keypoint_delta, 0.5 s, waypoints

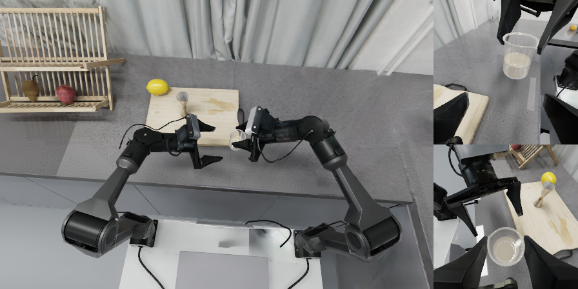R 75 638 355, -74 62 23, 28 -2 96, 48. L 7 694 360, 90 40 19, 21 1 -98, 100. Camera 872, 2 89 46, 100 -2 0

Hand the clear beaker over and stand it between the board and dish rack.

R498505503502499500498503488 L502497494499493490508497492
